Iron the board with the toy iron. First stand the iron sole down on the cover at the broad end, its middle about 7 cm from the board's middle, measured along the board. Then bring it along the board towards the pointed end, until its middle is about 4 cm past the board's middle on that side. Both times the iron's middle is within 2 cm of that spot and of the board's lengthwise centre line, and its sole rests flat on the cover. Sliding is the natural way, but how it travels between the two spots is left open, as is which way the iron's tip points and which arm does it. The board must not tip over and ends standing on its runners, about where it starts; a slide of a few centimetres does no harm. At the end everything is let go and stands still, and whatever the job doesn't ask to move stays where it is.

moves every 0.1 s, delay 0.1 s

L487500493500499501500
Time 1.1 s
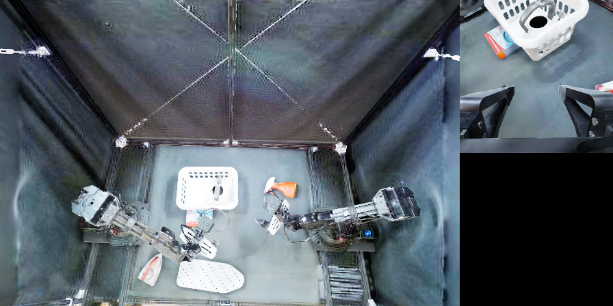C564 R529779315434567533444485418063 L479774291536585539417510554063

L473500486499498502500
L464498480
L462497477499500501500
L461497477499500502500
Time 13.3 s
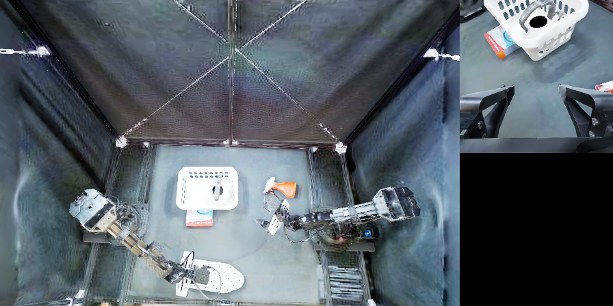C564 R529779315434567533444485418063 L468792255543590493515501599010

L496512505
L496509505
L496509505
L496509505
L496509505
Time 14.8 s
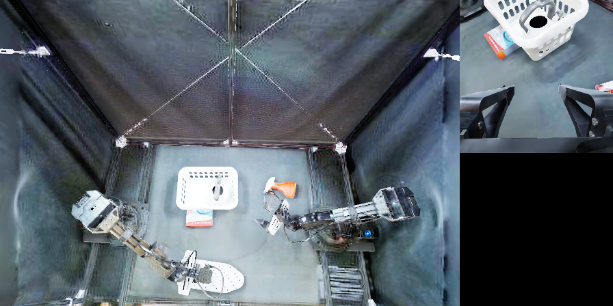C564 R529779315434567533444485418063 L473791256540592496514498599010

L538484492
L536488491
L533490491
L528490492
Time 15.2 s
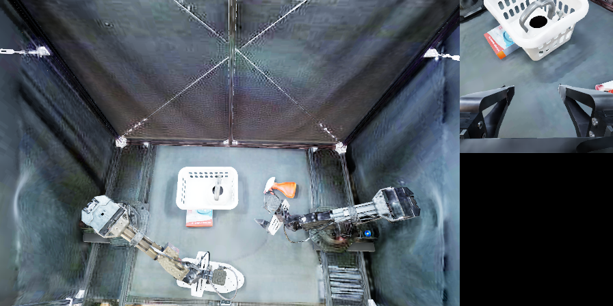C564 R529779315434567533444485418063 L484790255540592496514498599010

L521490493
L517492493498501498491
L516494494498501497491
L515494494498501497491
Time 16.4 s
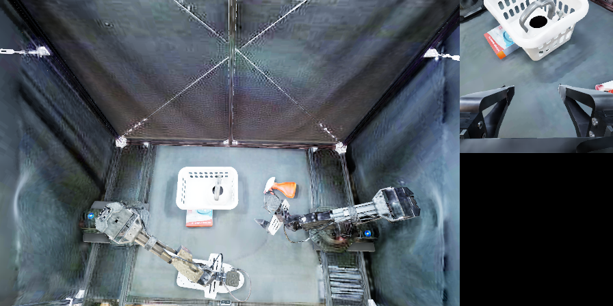C564 R529779315434567533444485418063 L492793253539592496514499599010

L506489495499501498491
L506489496499501497491
L504491497
L503493497
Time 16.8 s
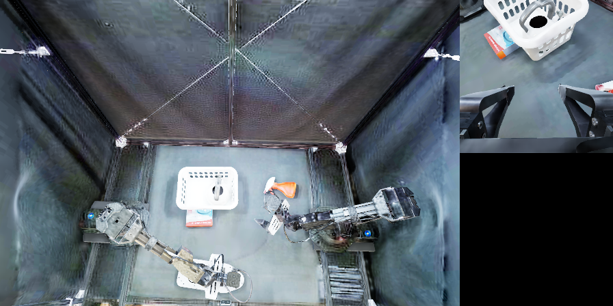C564 R529779315434567533444485418063 L493792253540591495514499599010

L502494498
L501495498
L500496499
L501496499
L501496499
L500497499
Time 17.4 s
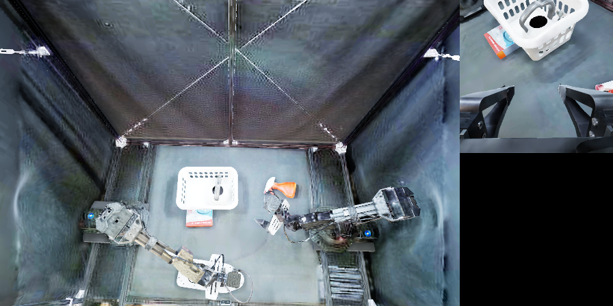C564 R529779315434567533444485418063 L494791253541591495514499599010

hold
hold
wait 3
L500503500
L500505500
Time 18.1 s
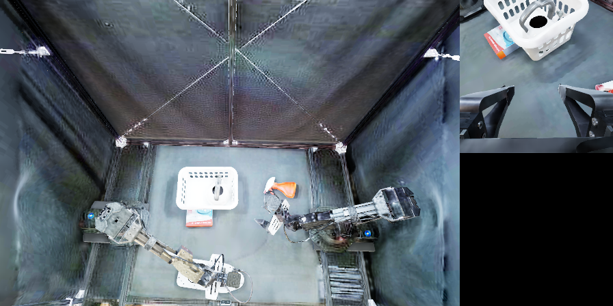C564 R529779315434567533444485418063 L494790252542591495514499599010

L499509500
L498511500
L497512501
L495513502
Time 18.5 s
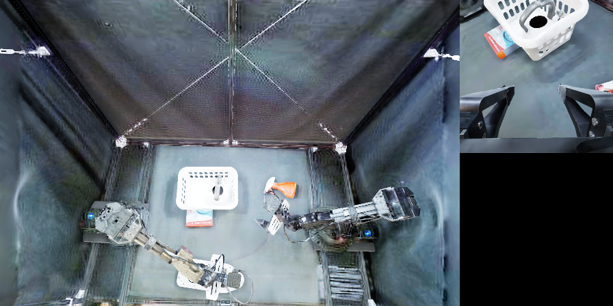C564 R529779315434567533444485418063 L495790252544589493515500599010

L494513503501500503491
L494513503501500504491
L494513503501500504491
L494513503501500503491
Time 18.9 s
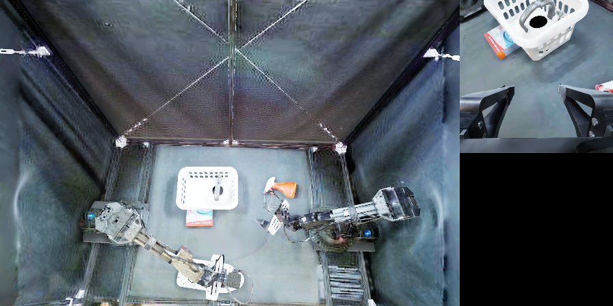C564 R529779315434567533444485418063 L495790251544590493515501599010

L496512504502500503491
L498508503
L499504502
hold
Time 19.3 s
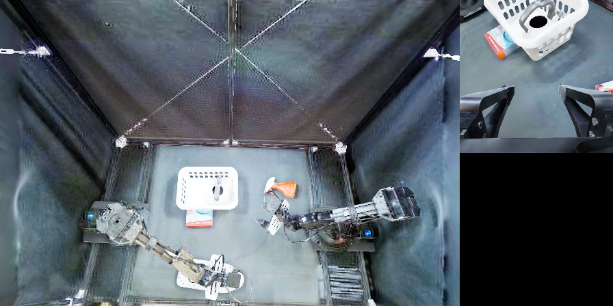C564 R529779315434567533444485418063 L494793252541591494515499599010

hold
hold
L500500500500500500540
L500500500500500500540
L500500500500500500540
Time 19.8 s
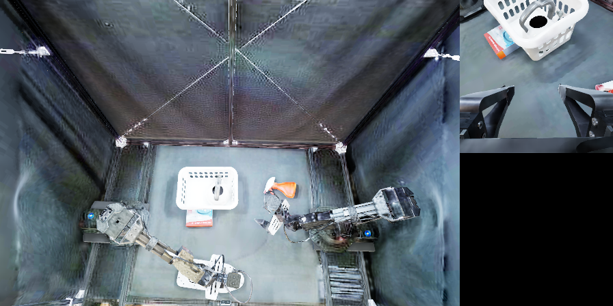C564 R529779315434567533444485418063 L494793252541591494515499599038

L500500500500500500524
L500500500500500500510
hold
hold
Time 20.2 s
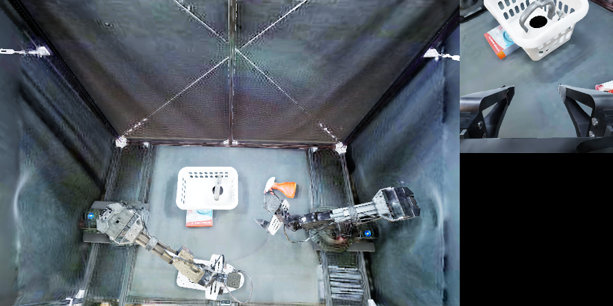C564 R529779315434567533444485418063 L494793252541591494515499599061

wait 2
L496492501
L491484501
L477467503
L467452504
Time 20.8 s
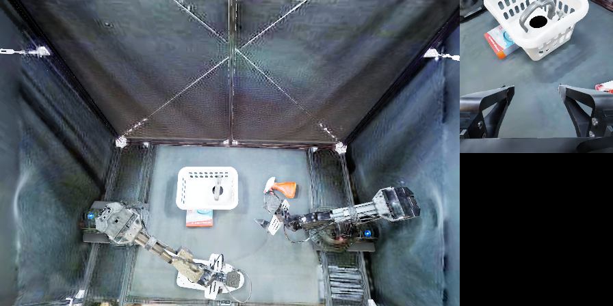C564 R529779315434567533444485418063 L490787254540591495515499599061

L458447502
L453450502
L451453504
L450455505
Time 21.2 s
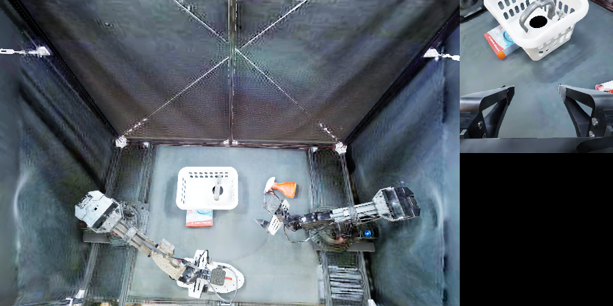C564 R529779315434567533444485418063 L474769256541591494515499599061

L467472503
L484489501
L495500501
L498501501
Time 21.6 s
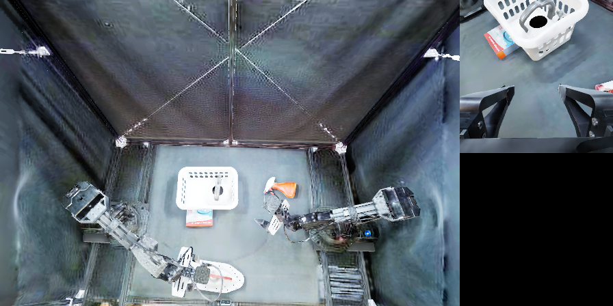C564 R529779315434567533444485418063 L469764256541591494515500599061

hold
hold
hold
hold
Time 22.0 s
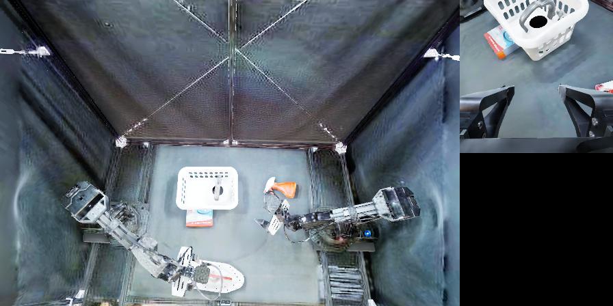C564 R529779315434567533444485418063 L469764256541591494515499599061

hold
hold
hold
hold
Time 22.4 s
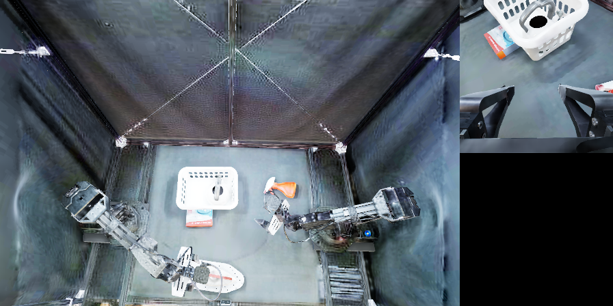C564 R529779315434567533444485418063 L468764256541591494515499599061

hold
hold
hold
hold
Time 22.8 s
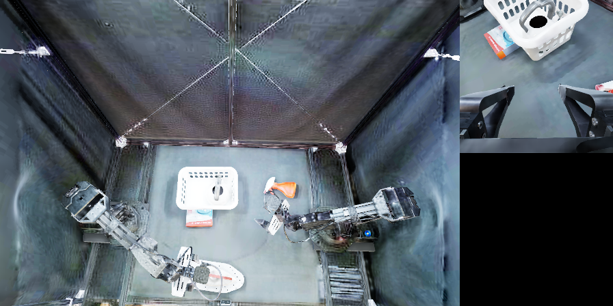C564 R529779315434567533444485418063 L468764256541591494515499599061

hold
hold
hold
hold
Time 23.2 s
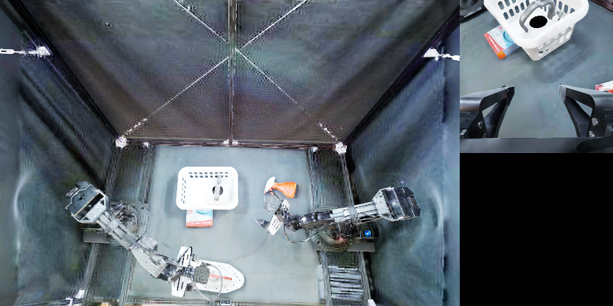C564 R529779315434567533444485418063 L468764256541591494515499599061

done
